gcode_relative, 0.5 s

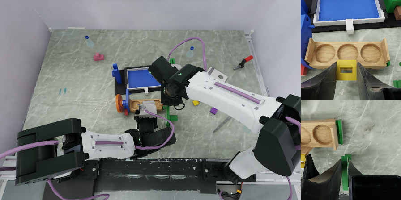R 258 -70 92, 31 3 -95, 1 -100 -3, 10. L 237 20 60, 96 6 -28, 6 -100 0, 30. Camera 1 -1 720, 39 1 -92, 1 -100 0

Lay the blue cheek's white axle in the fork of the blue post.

T1 G91 G1 X12.2 Y7.2 Z-8.8 A-0.6 B1.2 C1.2 S0.0
T2 G91 G1 X0.0 Y0.0 Z0.0 A0.0 B0.0 C0.0 S0.0
